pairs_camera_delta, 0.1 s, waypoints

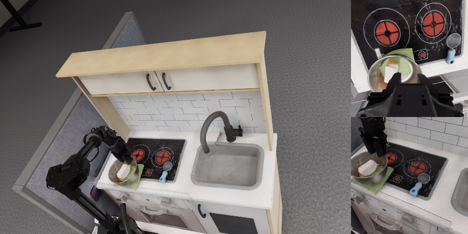R -182 154 1054, 39 67 63, 81 8 -58, 28. Camera 952, -31 -64 -70

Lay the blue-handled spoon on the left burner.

position x=+22 y=+1 z=-9 rotation rx=+1.0 ry=+2.0 rz=+1.0 grip=+1
